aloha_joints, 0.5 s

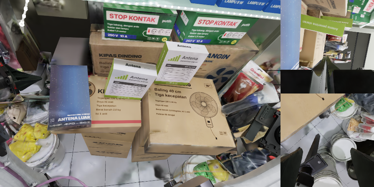R joints -65 77 101 -83 -15 -27, 136 -411 522, 44 -33 -83, -56 -83 4, 86. L joints 44 113 89 -52 77 -13, 378 322 423, 71 -66 -23, 15 -17 97, 0. Camera -2 4 914, 57 -12 -81, 0 -99 15
[0.768, 1.974, 1.556, -0.909, 1.338, -0.229, 0.00, -1.133, 1.347, 1.756, -1.451, -0.260, -0.471, 0.99]

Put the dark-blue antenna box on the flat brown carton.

[0.773, 1.945, 1.564, -0.906, 1.341, -0.214, 0.00, -1.133, 1.347, 1.756, -1.451, -0.260, -0.471, 1.00]
